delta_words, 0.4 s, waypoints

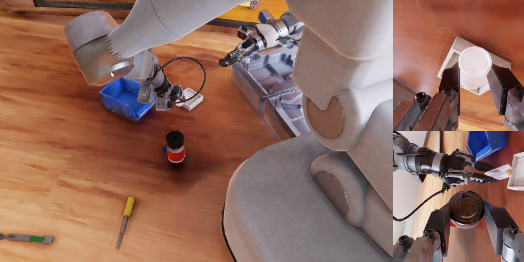R 98 694 927, -85 27 -46, 5 90 44, 33. L -55 818 863, 38 84 38, -91 28 31, 24. Camera 867, 0 75 66, 100 0 0

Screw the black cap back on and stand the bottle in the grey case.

R tipaway 0 close 33 L right 5 up 8 away 6 tipnear 4 cw 1 tipleft 2 close 24
